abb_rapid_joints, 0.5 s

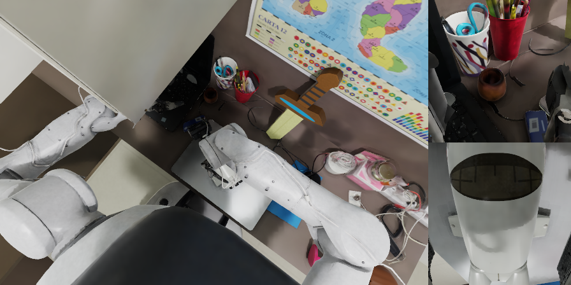R joints 0 -86 -8 -93 -7 22 82, 299 75 93, 1 4 -100, 94 -35 0, 103. L joints 123 -43 -106 -112 50 -28 15, 383 307 185, 82 -57 -5, -57 -82 0, 81. Camera 202 30 856, 16 12 -98, 59 -81 0
T_ROB_R: MoveAbsJ [0.2,-86.2,-8.3,-93.2,-6.7,22.4,81.8], vmax, fine, tool0;
T_ROB_R: g_MoveTo 102.9;
T_ROB_L: MoveAbsJ [123.1,-42.7,-105.7,-112.4,49.7,-27.6,14.7], vmax, fine, tool0;
T_ROB_L: g_MoveTo 81.2;

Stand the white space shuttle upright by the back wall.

T_ROB_R: MoveAbsJ [1.9,-88.6,-15.5,-89.9,-1.9,21.6,75.9], vmax, fine, tool0;
T_ROB_R: g_MoveTo 101.9;
T_ROB_L: g_MoveTo 81.3;
